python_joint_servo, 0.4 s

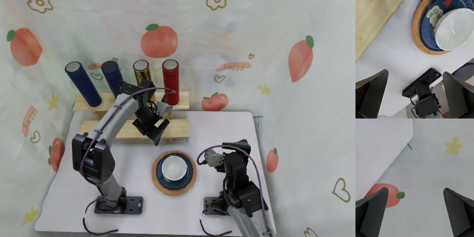R joints 21 11 24 -44 27 -75, 188 -273 173, 88 -16 -46, 45 -7 89, 86. L joints -20 97 89 -81 19 23, 246 97 171, -10 -30 -95, -68 -68 28, 86. Camera -126 -29 927, 52 1 -85, 1 -100 -1
right.servo_j([0.364, 0.185, 0.418, -0.771, 0.473, -1.310])
right.gripper.move(0.086)
left.servo_j([-0.348, 1.698, 1.556, -1.411, 0.325, 0.408])
left.gripper.move(0.086)

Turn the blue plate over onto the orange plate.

right.gripper.move(0.087)
left.servo_j([-0.290, 1.625, 1.518, -1.359, 0.280, 0.391])
left.gripper.move(0.087)
